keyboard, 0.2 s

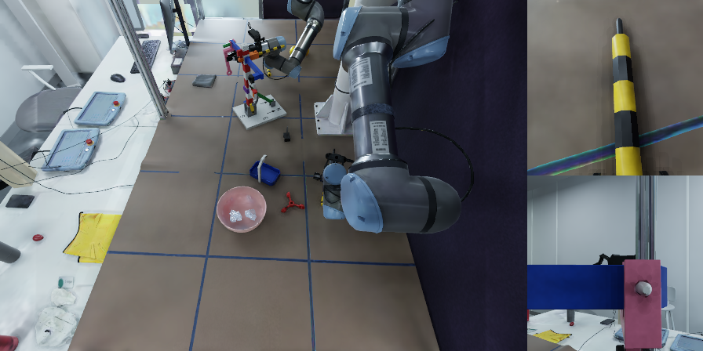R -191 735 1257, -89 -1 -45, -45 -1 89, 18. L 281 997 675, 15 86 49, 95 0 -30, 50. Camera 1016, -1 82 58, 100 2 0

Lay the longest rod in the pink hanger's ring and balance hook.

L> x40
